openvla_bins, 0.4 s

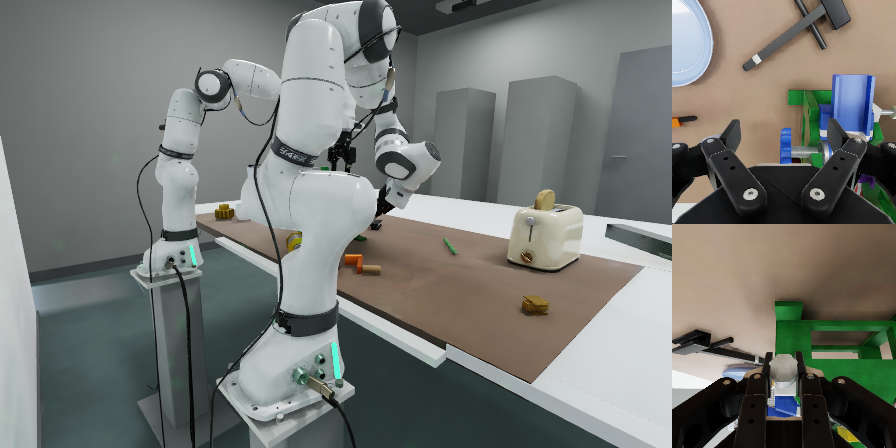R 119 -21 1205, -44 54 72, -80 14 -59, 23. L 17 -202 1374, -6 98 18, 62 18 -77, 83. Camera 327, 0 -98 -22

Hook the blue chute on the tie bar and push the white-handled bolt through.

123 127 134 128 128 128 0 128 128 128 128 128 128 243
